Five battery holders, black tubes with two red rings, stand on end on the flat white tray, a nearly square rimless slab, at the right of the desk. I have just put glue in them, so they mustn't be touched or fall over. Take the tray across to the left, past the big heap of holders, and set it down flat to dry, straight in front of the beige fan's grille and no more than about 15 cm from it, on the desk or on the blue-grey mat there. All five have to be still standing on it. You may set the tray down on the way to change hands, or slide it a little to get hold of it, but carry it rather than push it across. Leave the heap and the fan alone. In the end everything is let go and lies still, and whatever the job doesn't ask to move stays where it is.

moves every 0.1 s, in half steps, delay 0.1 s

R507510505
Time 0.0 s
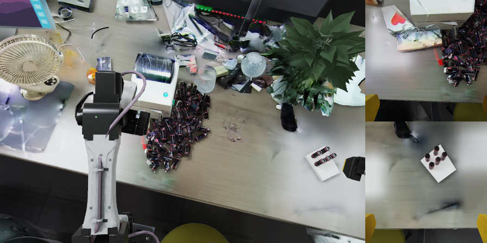C564 R648680309510587548598499481094 L476682337508589544599498485094

R516522512
R533546528502488500500
R547564539502478500500
R558592550500454500500
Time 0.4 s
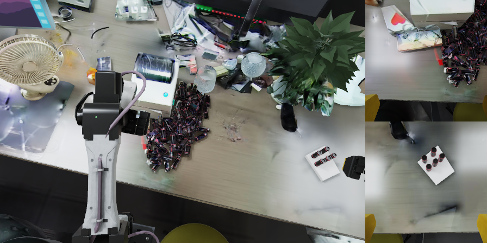C564 R652685312511587548598499481094 L476682337508589544599498485094

R561606559498432500500
R560618562500418500500
R552620562504408500500
R536626552508418499500
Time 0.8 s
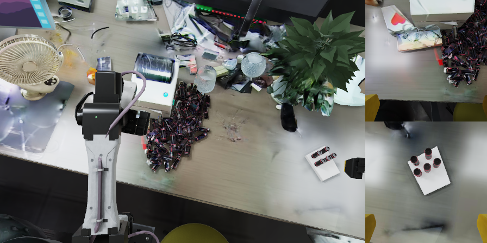C564 R665704320497589545600501506094 L476682337508589544599498485094

R527630545512430499500
R511622527512452501500
R504610516510470501500
R495580507508484501500
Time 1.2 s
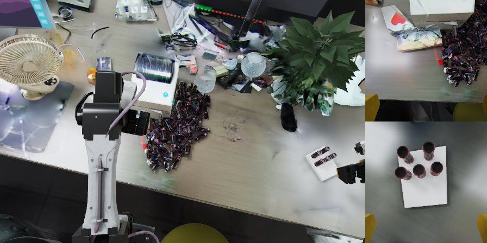C564 R671727327484588544594500535094 L476682337508589544599498485094

R494558503506490503500
R494530503504494504500
R496512504504496504500
R499502506504496504500
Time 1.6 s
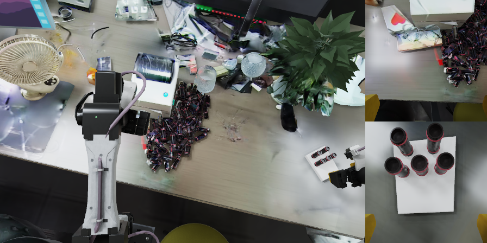C564 R670737327482588544592500539094 L476682337508589544599498485094

R499500506504496504500
R499500506504496504500
R501498506504496502500
R501498506
R503496506
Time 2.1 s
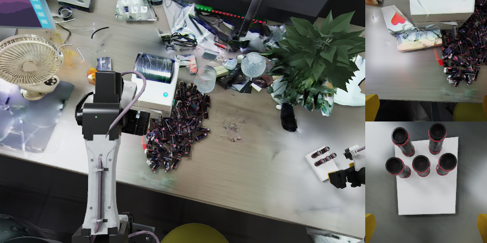C564 R670738327480588544592501540094 L476682337508589544599498485094

R502496504
R504496504
R504496504
R502496504
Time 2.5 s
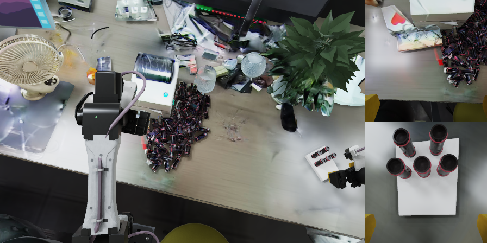C564 R670738327480587544591501540094 L476682337508589544599498485094

R502496504
R500508504
R500518504
R496538500
R489556495
R482566488495500507500
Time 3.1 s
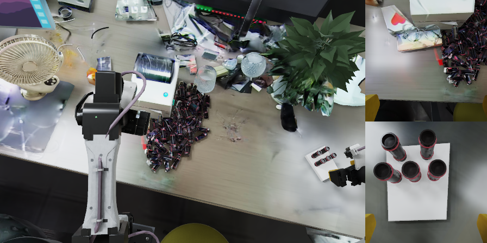C564 R672739329482586548591496540094 L476682337508589544599498485094

R480562486493500507500
R482552486493500507500
R484542488495502505500
R484536488495502505500
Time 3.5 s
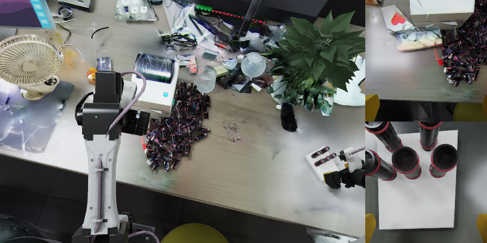C564 R672747329482586547591497540094 L476682337508589544599498485094

R482534488495500505500
R484532488495500505500
R484532488495500505500
R484532488495500505500
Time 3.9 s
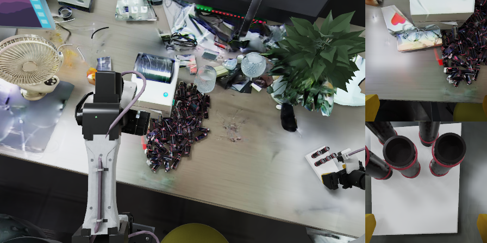C564 R672750329482586548591497540094 L476682337508589544599498485094

R484528488495500505500
R484524486493500505500
R484526484493502505500
R484526484493502505500
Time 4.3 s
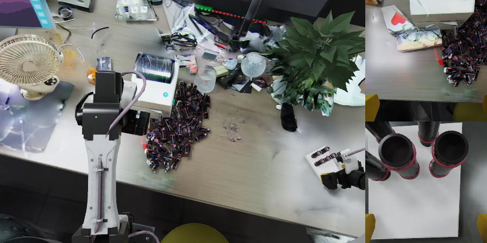C564 R672751330482586549591497541094 L476682337508589544599498485094

R484526484491502505500
R484526482491502505500
R486524482491502505500
R490524481490502503500
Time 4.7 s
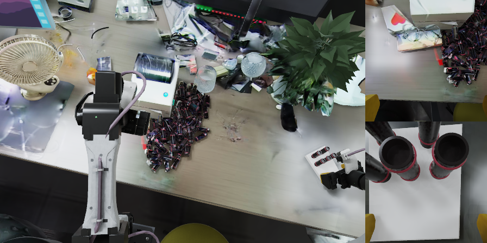C564 R671751330481585549592497540094 L476682337508589544599498485094

R492522481490500501500
R492522483490500501500
R492522483490500499500
R492522483490500499500
R494522483490500499500
R492522483490498499500
R492522483490498499500
R494522483490498499500
R494522483490498499500
R494522483490498499500
R494510483490498499500
R494498483490500499500
R494474485492498499500
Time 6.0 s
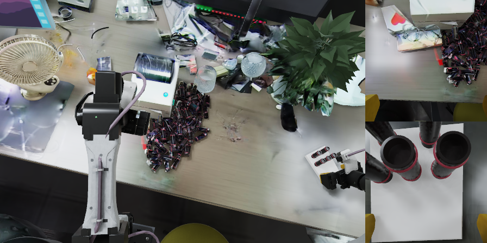C564 R671751329480585549592499539094 L476682337508589544599498485094

R499446490494498497500
R507414509503498494500
R519384526513498486500
R524382535520498484500
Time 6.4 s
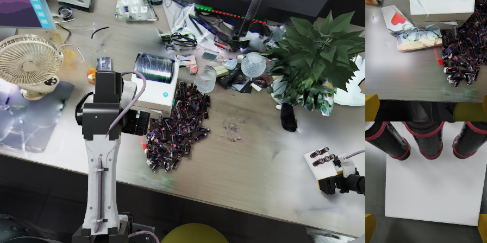C564 R667751323474589538592510538094 L476682337508589544599498485094

R520394532520496484500
R513440527516496486500
R511472523515496488500
R508496521513496488500
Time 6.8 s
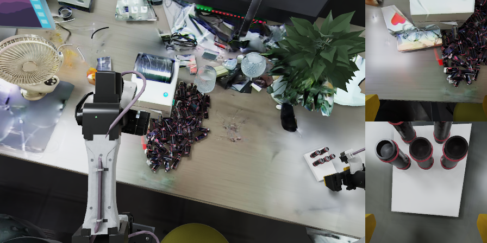C564 R669744325477588541592506539094 L476682337508589544599498485094

R502518514509496493500
R497524508505496495500
R497522506
R495508507
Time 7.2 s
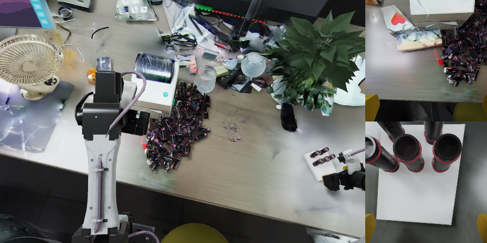C564 R670748326480587544592502539094 L476682337508589544599498485094

R497494508
R499488510506496497500
R501486512506496497500
R499486512506496497500
R499486512506496497500
R501486512506498497500
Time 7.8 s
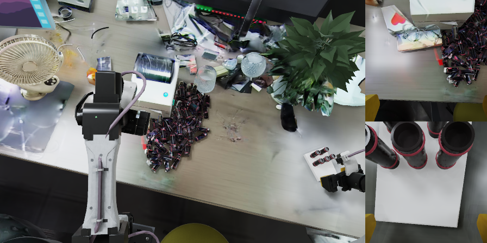C564 R669750326479587544592502539094 L476682337508589544599498485094

R501486510
R501486508
R501488508
R503488508
R503488506
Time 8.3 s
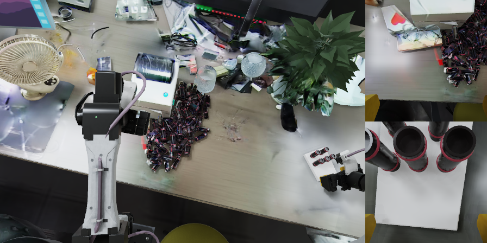C564 R669750327479587544592502540094 L476682337508589544599498485094

R503488506
R504488504
R505490505
R504490504
R504490504
R504492504
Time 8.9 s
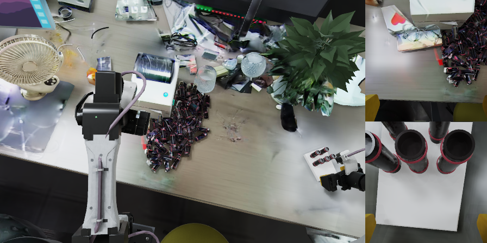C564 R669749327479587545592501540094 L476682337508589544599498485094

R502496504
R502498502
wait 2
R500488500
R500476500
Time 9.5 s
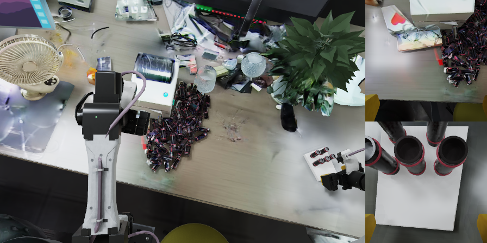C564 R669748327480587546592500540094 L476682337508589544599498485094

R500452498
R498434498
R492440497500506500500
R486452498500512500500
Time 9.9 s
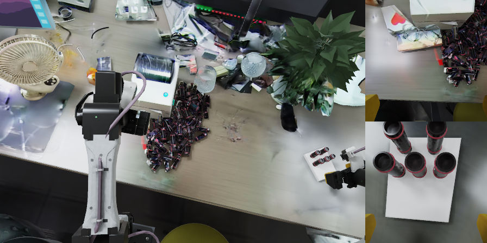C564 R669740328480586546592500540094 L476682337508589544599498485094

R481496492496518502500
R482534488494522503500
R486570482489518505500
R483594472483512510500
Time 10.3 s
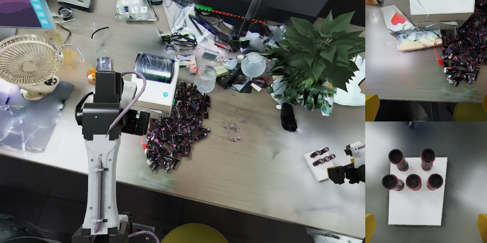C564 R668735330486584553594494534094 L476682337508589544599498485094

R487588473485508508500
R487588473483506508500
R484576470481504510500
R487564471481504510500
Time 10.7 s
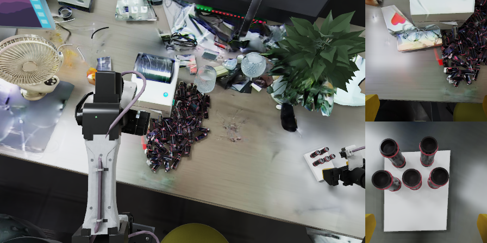C564 R668740330487584553595494532094 L476682337508589544599498485094

R487554473483504508500
R487552473485504508500
R487552473485504508500
R487552473485504508500
R490542479487502506500
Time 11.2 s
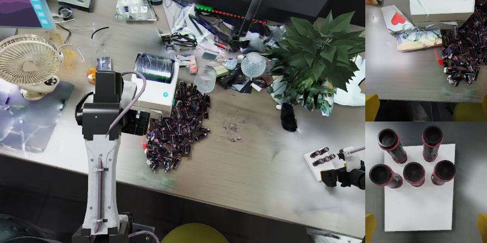C564 R667744329486585551595497531094 L476682337508589544599498485094

R495524489492502503500
R498508496
hold
hold
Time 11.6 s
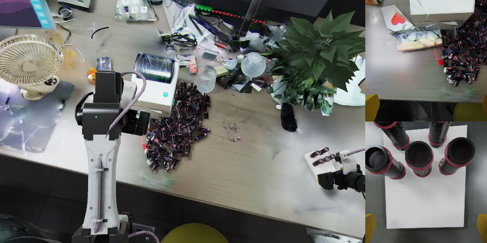C564 R667747327485587548595500530094 L476682337508589544599498485094

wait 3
R500506500
R500514500
R498520498
R498522498
